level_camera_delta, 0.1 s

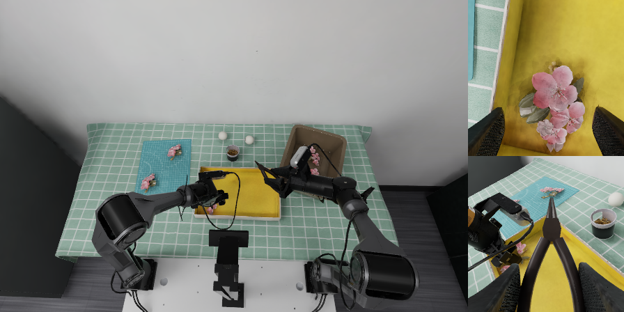R 114 719 359, -80 43 41, 54 24 80, 46. L -109 881 336, -10 97 22, 99 7 15, 70. Camera 926, -1 86 52, 100 1 0

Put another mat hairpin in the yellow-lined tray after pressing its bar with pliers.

R500500500500500500484 L482458516498504498501
